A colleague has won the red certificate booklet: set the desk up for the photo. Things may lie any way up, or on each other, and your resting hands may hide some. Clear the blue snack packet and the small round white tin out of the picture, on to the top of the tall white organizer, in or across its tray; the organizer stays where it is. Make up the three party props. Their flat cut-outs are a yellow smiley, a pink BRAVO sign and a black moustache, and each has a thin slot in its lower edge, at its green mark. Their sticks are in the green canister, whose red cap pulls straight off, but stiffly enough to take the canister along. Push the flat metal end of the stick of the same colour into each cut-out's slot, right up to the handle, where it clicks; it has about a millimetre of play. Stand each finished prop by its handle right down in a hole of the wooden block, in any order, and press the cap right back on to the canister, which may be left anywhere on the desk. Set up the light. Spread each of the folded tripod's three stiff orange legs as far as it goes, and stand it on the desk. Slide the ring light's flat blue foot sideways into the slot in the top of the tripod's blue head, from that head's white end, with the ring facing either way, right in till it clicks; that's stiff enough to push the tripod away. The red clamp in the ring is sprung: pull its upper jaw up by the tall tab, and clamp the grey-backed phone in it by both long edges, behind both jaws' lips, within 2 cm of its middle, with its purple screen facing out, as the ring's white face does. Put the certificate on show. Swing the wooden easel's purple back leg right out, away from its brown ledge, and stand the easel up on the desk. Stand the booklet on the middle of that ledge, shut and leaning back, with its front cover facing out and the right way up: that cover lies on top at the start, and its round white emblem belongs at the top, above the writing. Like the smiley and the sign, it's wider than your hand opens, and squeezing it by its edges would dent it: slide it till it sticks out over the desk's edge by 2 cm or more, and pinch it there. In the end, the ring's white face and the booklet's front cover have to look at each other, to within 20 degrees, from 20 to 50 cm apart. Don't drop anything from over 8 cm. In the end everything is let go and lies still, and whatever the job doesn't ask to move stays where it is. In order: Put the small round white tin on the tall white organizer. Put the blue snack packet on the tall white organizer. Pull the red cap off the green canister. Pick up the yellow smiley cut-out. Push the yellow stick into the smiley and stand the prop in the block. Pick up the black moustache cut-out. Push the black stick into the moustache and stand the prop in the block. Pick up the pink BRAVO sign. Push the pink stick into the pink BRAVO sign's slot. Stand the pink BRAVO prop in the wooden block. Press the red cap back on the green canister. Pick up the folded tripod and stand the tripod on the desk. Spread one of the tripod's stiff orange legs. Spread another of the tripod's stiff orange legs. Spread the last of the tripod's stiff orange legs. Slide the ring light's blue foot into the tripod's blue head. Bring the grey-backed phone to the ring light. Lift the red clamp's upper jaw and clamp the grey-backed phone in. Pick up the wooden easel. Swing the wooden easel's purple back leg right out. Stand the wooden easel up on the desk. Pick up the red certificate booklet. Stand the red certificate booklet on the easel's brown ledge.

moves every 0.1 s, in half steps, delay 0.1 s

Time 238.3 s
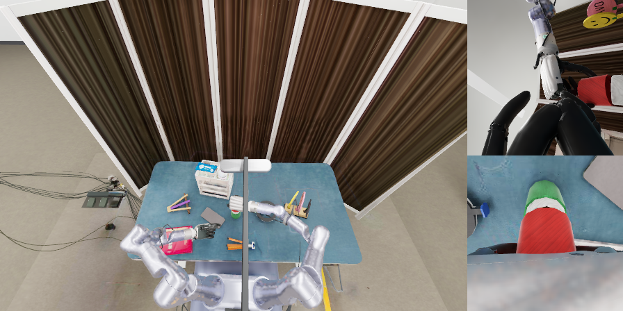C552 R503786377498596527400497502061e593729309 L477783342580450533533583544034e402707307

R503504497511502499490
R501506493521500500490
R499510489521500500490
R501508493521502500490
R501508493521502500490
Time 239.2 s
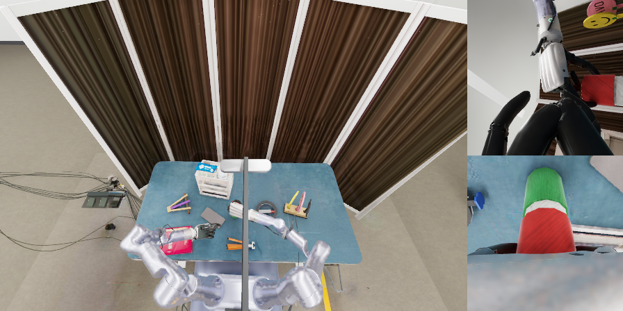C552 R503788375498585552400497502061e593742297 L477783342580450533533583544034e402707307

R503510500
R504510498
R506510500
R504510498
R504510498
R506510500
R504510498
R504510498
R506510500
R506510500
R504510498
R504510498
R503498500
R501486499
R501476499
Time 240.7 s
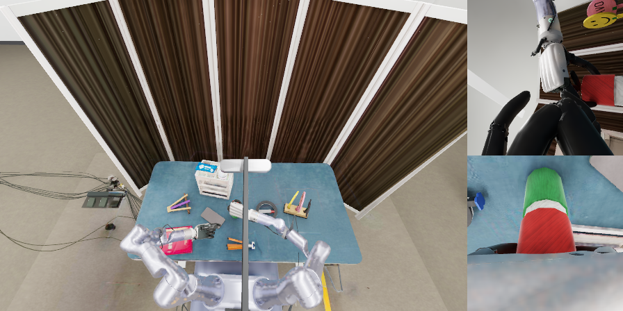C552 R504787375498586551400497502061e594742297 L477783342580450533533583544034e402707307

R501470501
R501482501
R499494501
hold
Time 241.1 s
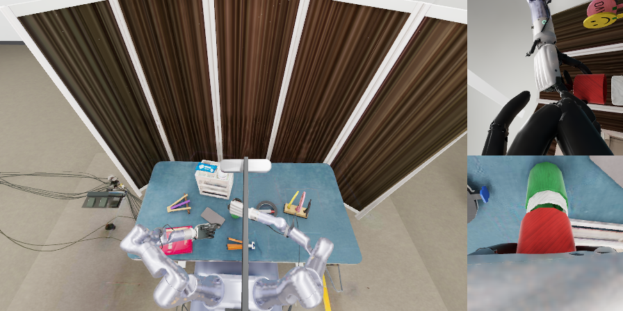C552 R504783375499586551400497502061e596738299 L477783342580450533533583544034e402707307

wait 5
R500508503
R500514506
R502512504
R501512501
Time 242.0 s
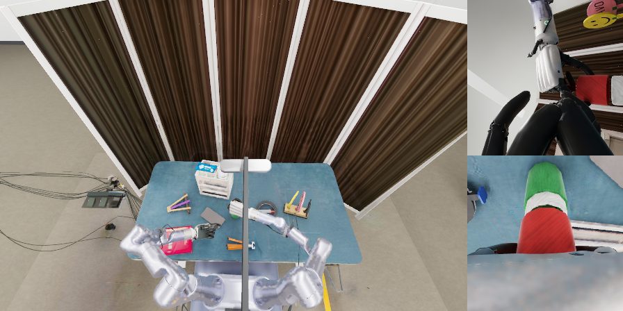C552 R504785376499586551400497502061e595739299 L477783342580450533533583544034e402707307

R501514501
R500516500
R500514500
R503514500
